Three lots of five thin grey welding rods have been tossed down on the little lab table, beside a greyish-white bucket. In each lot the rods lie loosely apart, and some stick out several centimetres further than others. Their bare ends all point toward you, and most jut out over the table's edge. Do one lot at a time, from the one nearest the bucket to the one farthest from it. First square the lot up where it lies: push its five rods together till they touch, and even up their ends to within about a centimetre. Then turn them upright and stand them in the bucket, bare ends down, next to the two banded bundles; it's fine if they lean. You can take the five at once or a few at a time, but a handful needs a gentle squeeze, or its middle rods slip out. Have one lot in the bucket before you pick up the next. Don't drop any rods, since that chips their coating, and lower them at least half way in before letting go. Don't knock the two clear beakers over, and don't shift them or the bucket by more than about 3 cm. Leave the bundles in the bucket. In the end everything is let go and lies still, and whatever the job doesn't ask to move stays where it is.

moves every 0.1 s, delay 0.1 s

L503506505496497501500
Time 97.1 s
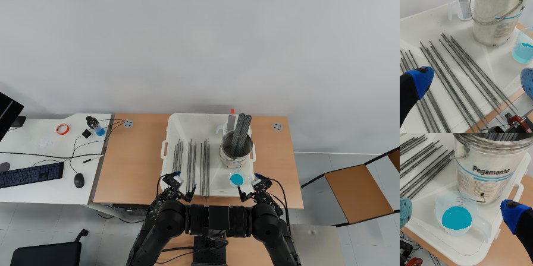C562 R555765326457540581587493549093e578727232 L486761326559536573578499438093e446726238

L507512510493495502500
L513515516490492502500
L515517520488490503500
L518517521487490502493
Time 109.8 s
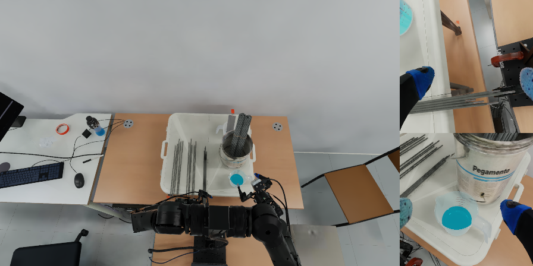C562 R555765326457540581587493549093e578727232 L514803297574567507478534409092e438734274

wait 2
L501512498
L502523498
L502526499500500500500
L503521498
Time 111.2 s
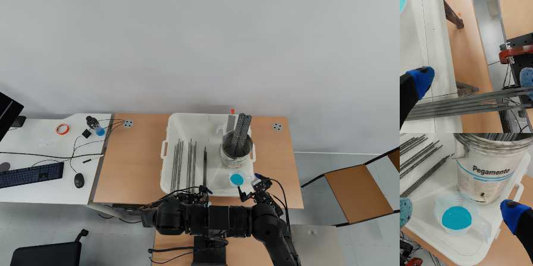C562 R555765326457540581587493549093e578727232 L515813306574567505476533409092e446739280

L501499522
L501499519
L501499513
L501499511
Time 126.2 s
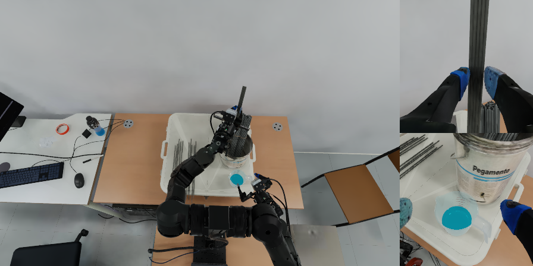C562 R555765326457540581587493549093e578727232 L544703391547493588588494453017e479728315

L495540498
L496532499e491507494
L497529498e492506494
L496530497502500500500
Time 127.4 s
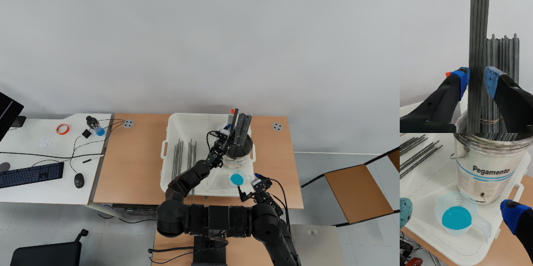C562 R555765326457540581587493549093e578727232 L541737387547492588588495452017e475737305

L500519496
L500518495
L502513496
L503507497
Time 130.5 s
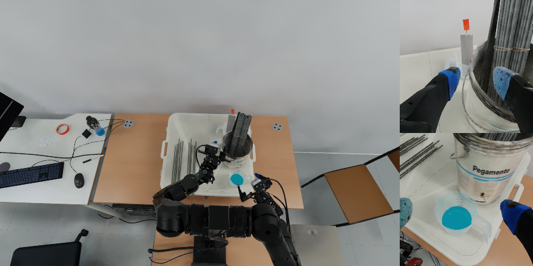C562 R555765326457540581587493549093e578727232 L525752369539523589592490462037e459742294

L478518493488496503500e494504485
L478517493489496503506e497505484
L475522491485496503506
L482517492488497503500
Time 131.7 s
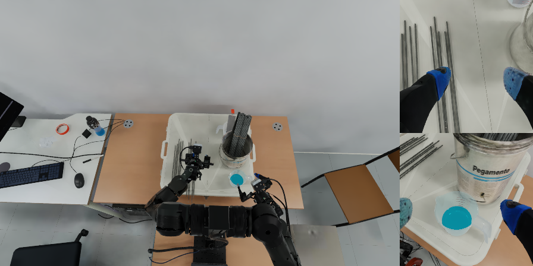C562 R555765326457540581587493549093e578727232 L499775361518571569598492482058e452742286

L481520491487497503500
L483521494488497503505
L481526495487496504505e509504502
L483525496488496504500e511505501
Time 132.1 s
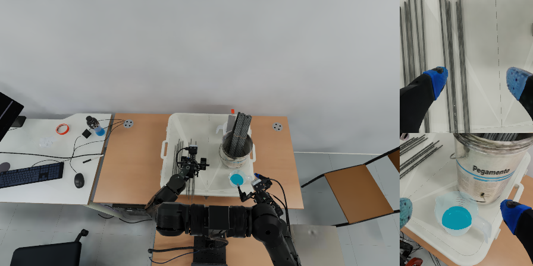C562 R555765326457540581587493549093e578727232 L489786358509584553599496489065e454742286

L492527497490496502500
L496529497490498501500
L496527498491498502500
L497521500493498502500
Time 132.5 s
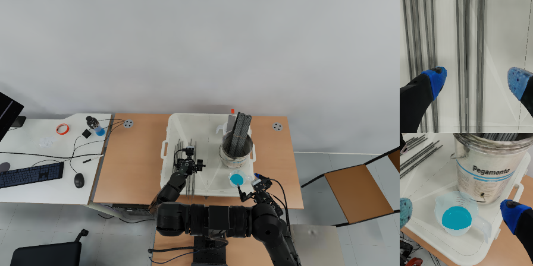C562 R555765326457540581587493549093e578727232 L486795356504591542600498494066e457743287

L500515500495499501500
L501511500496500501500
L502510501497500500500
L503509500497500500500e511503502
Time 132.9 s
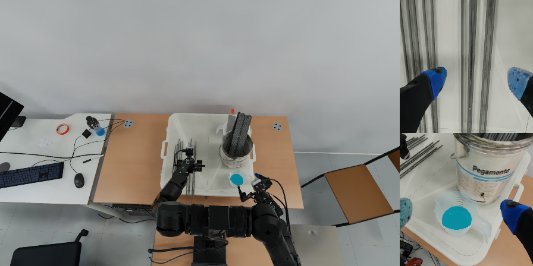C562 R555765326457540581587493549093e578727232 L485802356501593536600500497066e460743290

L502508500e511503502
L502508500498499499500
L501509499497499500500
L501508500497500501500
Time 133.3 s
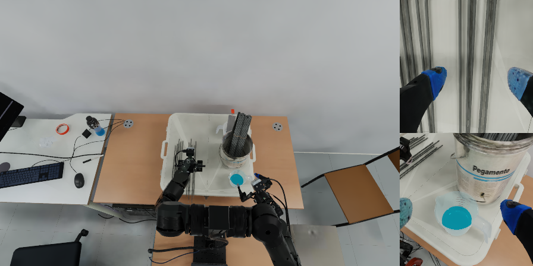C562 R555765326457540581587493549093e578727232 L485805356501594533600500497066e463744290

L502504502
L501501502
hold
L502500501
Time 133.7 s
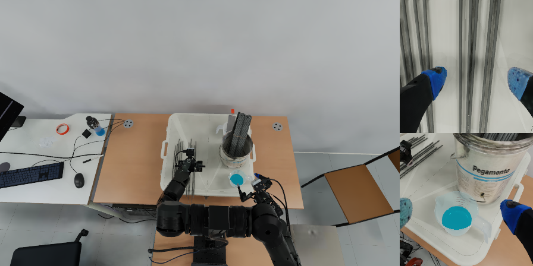C562 R555765326457540581587493549093e578727232 L485807356500595531600501498066e464744291

L502500501
L502499501
L502499501
L502499501
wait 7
L500506500
L501510500
L500512499
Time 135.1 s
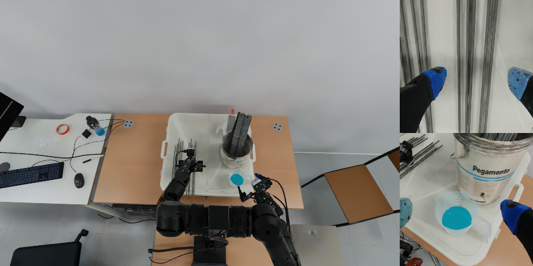C562 R555765326457540581587493549093e578727232 L486808356500595532600501497066e464744292

L500509499
L499508499
L500507500
L500507499
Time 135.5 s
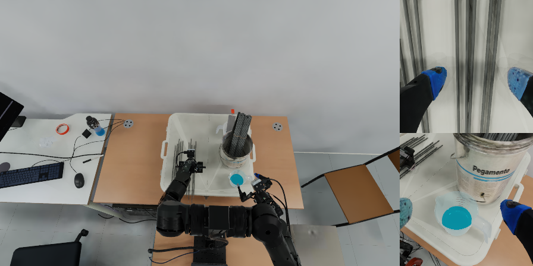C562 R555765326457540581587493549093e578727232 L486811356500595531600502496066e466744292

L500506500
L500507499
L500505500500499499494
L500503498499499499494
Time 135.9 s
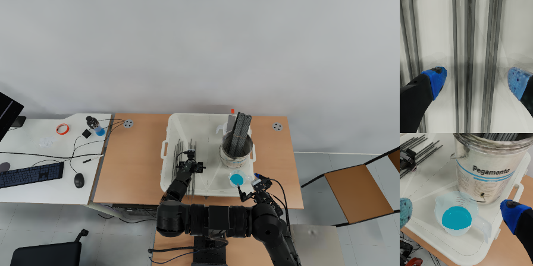C562 R555765326457540581587493549093e578727232 L486813357500595532600501496065e467744293

L499502497499499500488
L499502497499499500488
L499502497499499500488
L499502497499499499488
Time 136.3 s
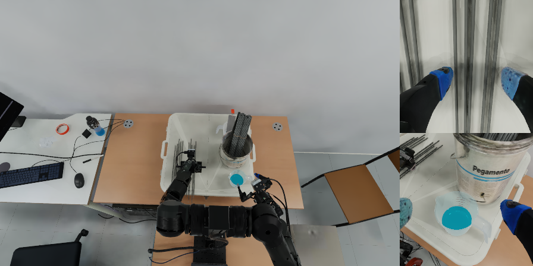C562 R555765326457540581587493549093e578727232 L486813357500594533600501496050e467744293

L499502497499499499488
L499502497499499500488
L499502497499499500488
L499502497499499500488
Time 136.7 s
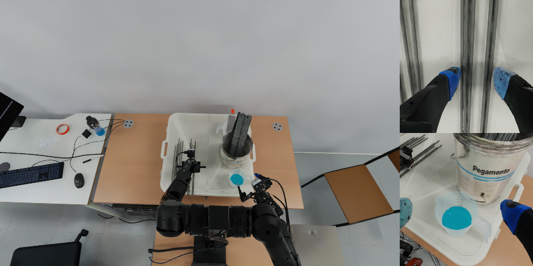C562 R555765326457540581587493549093e578727232 L486813357500594533600501497033e467744293

L499502497499500500488
L499502497499500500488
L499502497499499500490
L499502497499499500494
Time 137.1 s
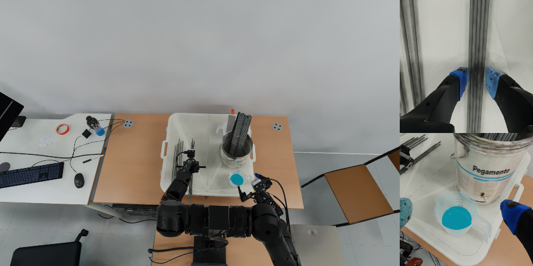C562 R555765326457540581587493549093e578727232 L486813357500594533600501497018e467744293

L499502498499499500495
L499502497
L499502497
L499502497499499500506
L499502497
L499502497
L499502497
L499502497
L499502497
L500502498
L500502498
L500502498
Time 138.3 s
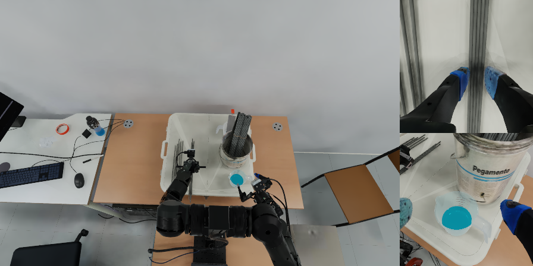C562 R555765326457540581587493549093e578727232 L486813357500594533600501497017e467744293

L500502498
L500502498
L499500492
L500498485
L500499479
L497500480
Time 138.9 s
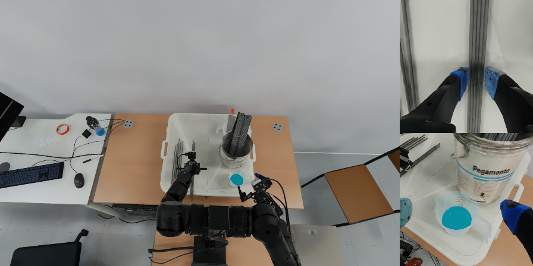C562 R555765326457540581587493549093e578727232 L488813353501595531600500498017e466745290

L497500482
L498500484
L498500491500501500514
L498500497500501500511
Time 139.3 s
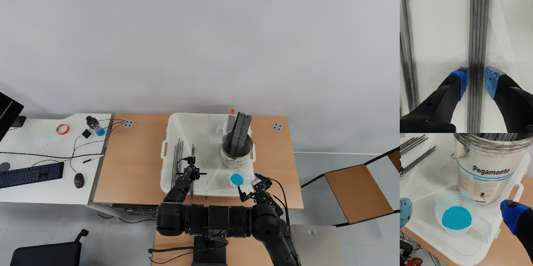C562 R555765326457540581587493549093e578727232 L487813347501595532600500498019e464746284

L498499500500501500506
L497499500
L497499501
L498499501
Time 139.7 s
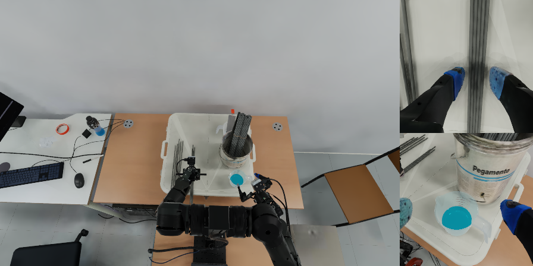C562 R555765326457540581587493549093e578727232 L487813346501595531600499497027e463746283

L498490498502505500511
L498481494504510500511
L499479491507516499517
L502481488508520498511
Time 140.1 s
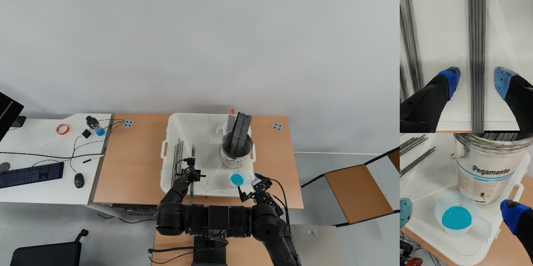C562 R555765326457540581587493549093e578727232 L487809344505594533599499489039e459746281

L502489485508520499510
L503494486508520499505
L504497485507520499508
L503497485507520499506
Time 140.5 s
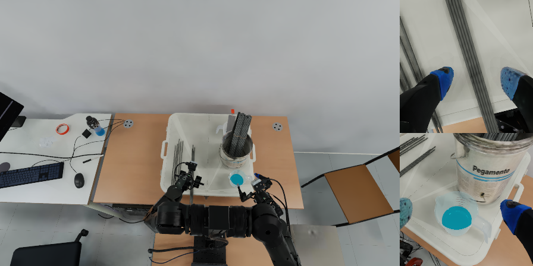C562 R555765326457540581587493549093e578727232 L488805338517590539593498463052e451743274

L503497486508520498507
L503497486508521498505
L502498485507520499507
L503497485507520499505
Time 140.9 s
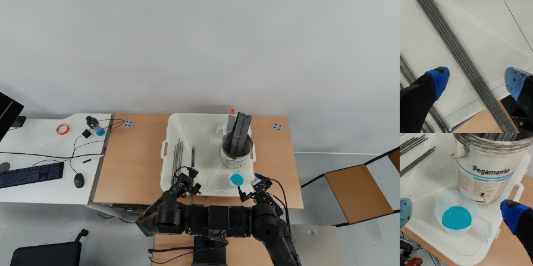C562 R555765326457540581587493549093e578727232 L490805333531585542579501439061e444739271

L503497485507520499506
L503498486507520499500
L503498486507520499507
L503498485507520498505
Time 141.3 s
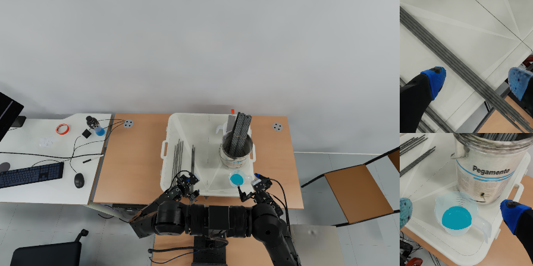C562 R555765326457540581587493549093e578727232 L492804327545580540560506420068e439735269

L502499485506520499507
L502499484506520499505
L503498485506520499507
L501498486507520499505e495495501
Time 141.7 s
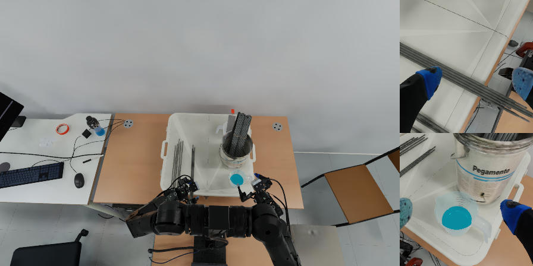C562 R555765326457540581587493549093e578727232 L494803320557575533537513408077e436732270

L502497487507520498507e496496502
L502498487506519498505
L501499485506519499507
L502498486507519499505
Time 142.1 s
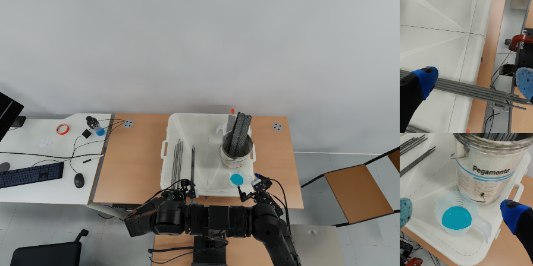C562 R555765326457540581587493549093e578727232 L495803314567571523511521403085e434730271

L502498484507519499507
L501499484506516499505
L500500487504512499500
L499500490503508499500
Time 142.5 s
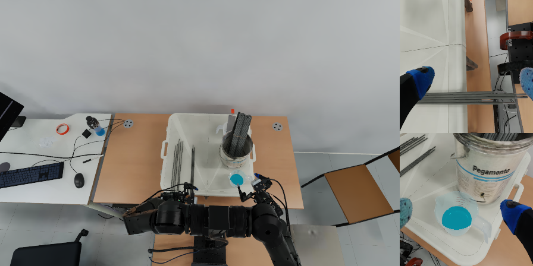C562 R555765326457540581587493549093e578727232 L497803307573568512488529405092e433729272

L499500493503505500500
L498501493502504500500
L499500492501504500500
L499501492501504500500
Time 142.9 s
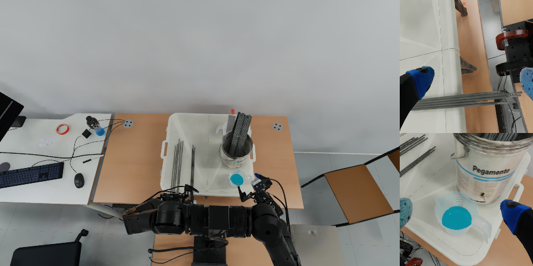C562 R555765326457540581587493549093e578727232 L496803304574567509482532407092e433728272

L499501492501504500500
L500500493501504500500
L499500496
L499499499
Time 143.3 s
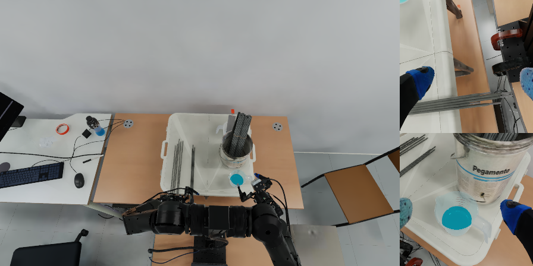C562 R555765326457540581587493549093e578727232 L496803302574567507478533408092e433728272

hold
hold
hold
hold
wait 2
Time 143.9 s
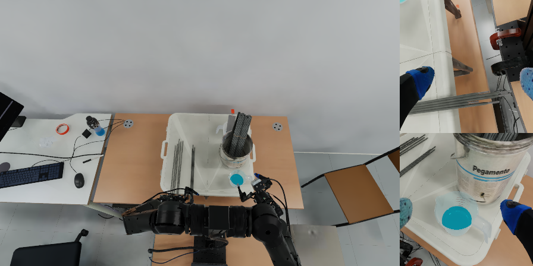C562 R555765326457540581587493549093e578727232 L496804301574567506478533408092e433728272

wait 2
L501511500
L503521501
L504524502
L507518503
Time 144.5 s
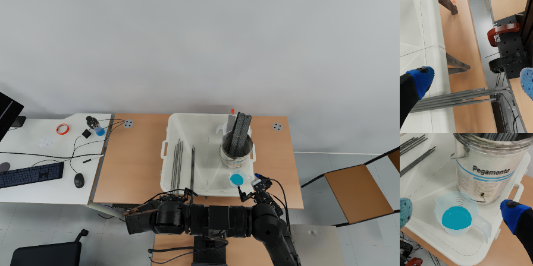C562 R555765326457540581587493549093e578727232 L495808301573568505476533408092e434730273

L503511510
L502504515
L501500523
L502499525
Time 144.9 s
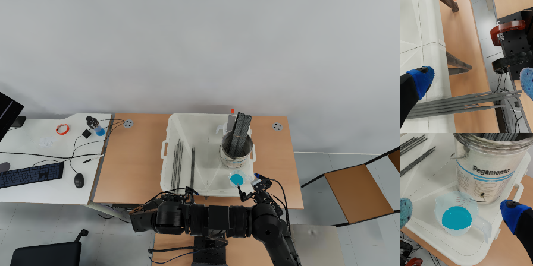C562 R555765326457540581587493549093e578727232 L496812304573568505477533408092e438734275

L502499527
L502499527
L501500524
L501500521
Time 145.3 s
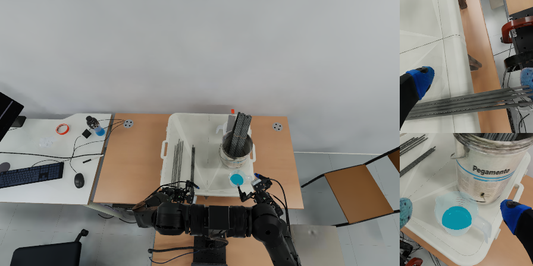C562 R555765326457540581587493549093e578727232 L497812313573568505477533408092e440735280

L501500516
L502500512
L502496496
L502493483500499499500
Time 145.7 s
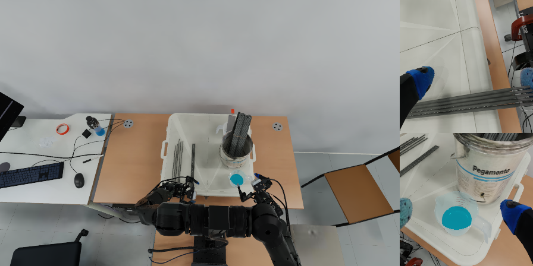C562 R555765326457540581587493549093e578727232 L497812319573568506477534409092e441736282

L497478485497493499500
L486468495494486502500
L489474509494483502495
L496488516494483501495
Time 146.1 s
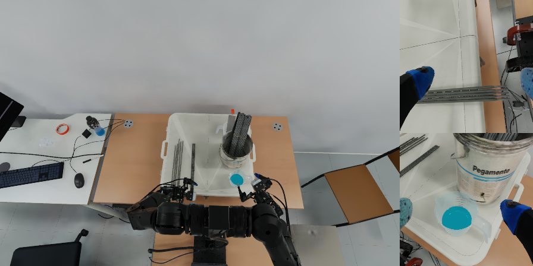C562 R555765326457540581587493549093e578727232 L494804316571569513489529405092e436731277

L499497516493482501492
L501497517493481501495
L501497517493481501492
L502498517493482501495
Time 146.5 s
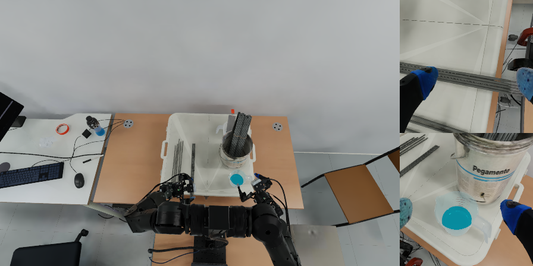C562 R555765326457540581587493549093e578727232 L492802323563573524514520403083e435731274

L501498517493482501493
L501497518494481501495
L501497519494481501492e507506503
L502497519493481501494e508507505
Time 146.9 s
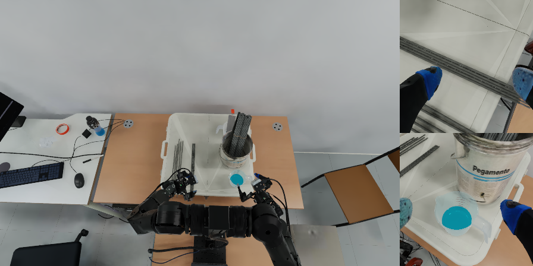C562 R555765326457540581587493549093e578727232 L491802330553578532539511409074e438734273

L500498521494482502492
L502497522495481501495
L501498523494480501493
L501499523494481500495
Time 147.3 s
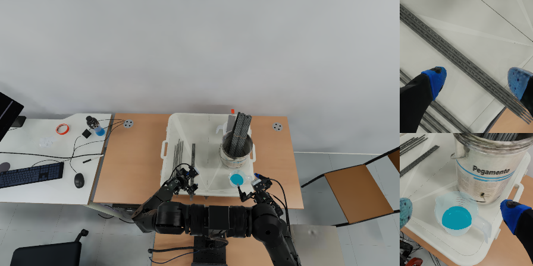C562 R555765326457540581587493549093e578727232 L490802336540584537561505421065e442737275

L500500524494481500492
L499502522494480501495
L500502522494480501493
L501503522493481501495
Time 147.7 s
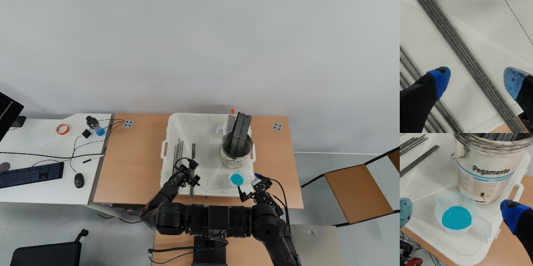C562 R555765326457540581587493549093e578727232 L489803345528588539580501440057e449741279

L500503523493481501493
L501502523494481501495
L501502522494480501492
L501502520494482500495
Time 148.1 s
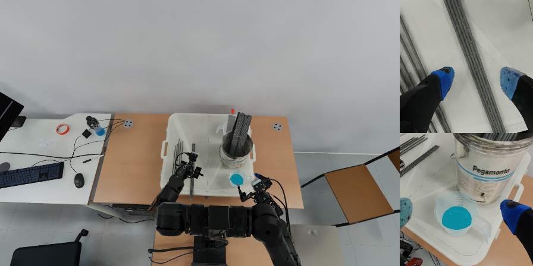C562 R555765326457540581587493549093e578727232 L488805353514592537593500464048e457744286

L501501514496488500500
L500501512496491500495
L501502510496491500495
L501500511497491500500
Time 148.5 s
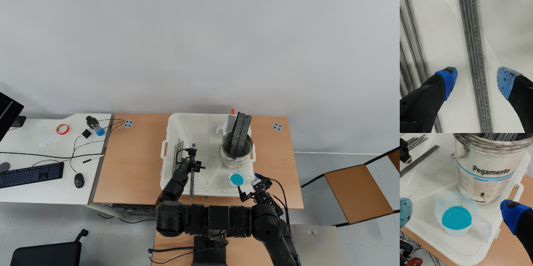C562 R555765326457540581587493549093e578727232 L487806358507594533598500481042e463744292

L502500509497492500500
L502500506498494500500
L502500506498494500500
L501501507497494500500
